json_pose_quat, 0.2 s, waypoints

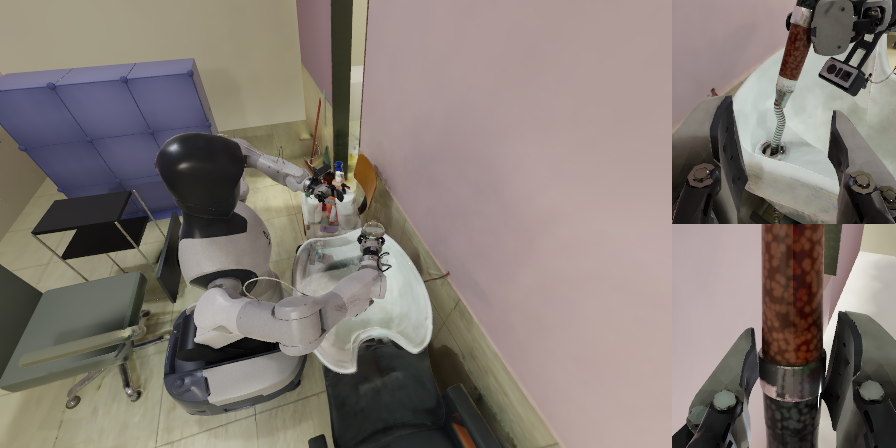R 516 14 489, 29 96 5, -96 28 3, 35. L 419 174 506, 60 -79 8, -80 -61 -1, 44. Camera 259 -670 1249, 12 69 -72, 98 -18 -1
{"right": {"position": [0.516, 0.014, 0.489], "rotation": [0.574, -0.403, 0.559, 0.443], "gripper": 0.035}, "left": {"position": [0.419, 0.174, 0.506], "rotation": [0.323, 0.604, -0.304, 0.662], "gripper": 0.044}}

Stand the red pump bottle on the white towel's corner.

{"right": {"position": [0.519, 0.019, 0.464], "rotation": [0.570, -0.407, 0.559, 0.444], "gripper": 0.000}, "left": {"position": [0.415, 0.178, 0.507], "rotation": [0.322, 0.605, -0.299, 0.663]}}
